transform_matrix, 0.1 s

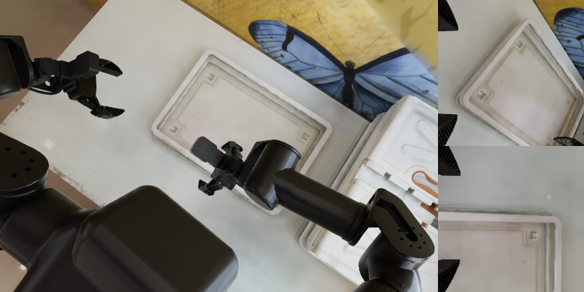R 252 64 139, 1 40 -91, 100 0 1, 105. L 278 381 202, 39 -48 -79, -77 -64 1, 104. Camera 147 -29 1157, 16 10 -98, 55 -83 0
right matrix: -0.006 1.000 0.006 0.252 0.915 0.004 0.404 0.064 0.404 0.008 -0.915 0.139; gripper: 0.105
left matrix: 0.504 -0.772 0.387 0.278 -0.607 -0.636 -0.476 0.381 0.614 0.005 -0.789 0.202; gripper: 0.104

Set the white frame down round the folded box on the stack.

right matrix: 0.003 1.000 0.008 0.251 0.919 -0.006 0.395 0.063 0.395 0.007 -0.919 0.121; gripper: 0.082
left matrix: 0.506 -0.771 0.387 0.278 -0.607 -0.637 -0.475 0.381 0.613 0.005 -0.790 0.202; gripper: 0.103
